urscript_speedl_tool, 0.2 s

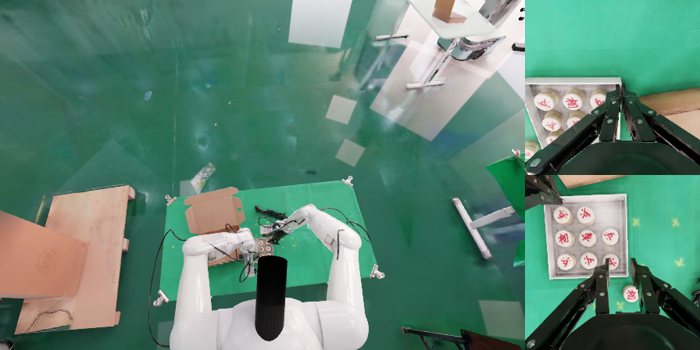R 12 1389 346, -39 92 -2, -5 0 100, 30. L -92 1423 239, 0 100 -3, -100 -1 -7, 2. Camera 1442, -2 88 48, 100 2 0

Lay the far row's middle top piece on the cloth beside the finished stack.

speedl(in_tool([0.075, -0.025, 0.037, -0.01, -0.07, 0.03]), a=5) # right
rq_move(178) # right
speedl(in_tool([0.000, 0.000, 0.000, 0.00, 0.00, 0.00]), a=5) # left
rq_move(255) # left
